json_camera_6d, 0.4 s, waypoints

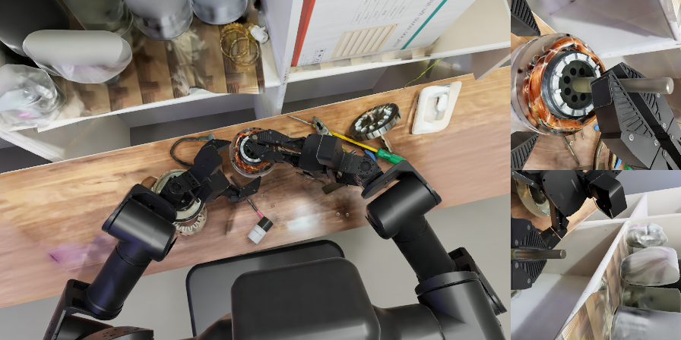R -2 -61 886, -89 -23 39, 32 -93 18, 11. L -20 -26 986, 59 -35 73, 64 75 -15, 108. Camera 1028, 0 -20 -98
{"right": {"position": [-0.002, -0.061, 0.886], "rotation": [-0.321, -0.288, -0.902, 0.317, -0.930, 0.185], "gripper": 0.011}, "left": {"position": [-0.020, -0.026, 0.986], "rotation": [0.494, -0.554, -0.671, 0.639, 0.754, -0.152], "gripper": 0.108}}

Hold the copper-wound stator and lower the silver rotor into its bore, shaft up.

{"right": {"position": [-0.003, -0.057, 0.898], "rotation": [-0.323, -0.293, -0.900, 0.313, -0.931, 0.190], "gripper": 0.000}, "left": {"position": [-0.020, -0.026, 0.986], "rotation": [0.494, -0.555, -0.669, 0.639, 0.754, -0.153], "gripper": 0.101}}
